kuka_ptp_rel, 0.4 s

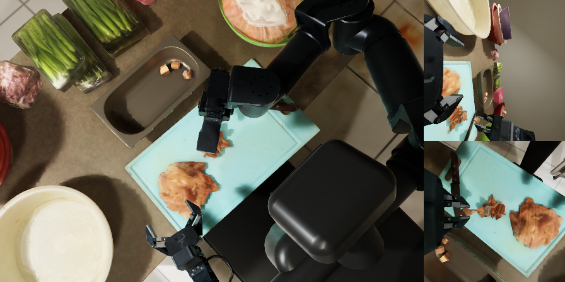R joints -71 -32 93 -124 18 57 85, 357 -48 95, 0 0 -100, 81 58 0, 22. L joints 70 12 6 -151 9 4 -2, 260 222 139, 96 -16 -24, -17 -99 -1, 107. Camera 206 108 1012, 11 -11 -99, -68 -73 0

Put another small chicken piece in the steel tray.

R: PTP_REL {A1 -3.87, A2 -0.20, A3 -1.09, A4 6.76, A5 -3.02, A6 -18.08, A7 -0.17}
R: GRIP(18.2)
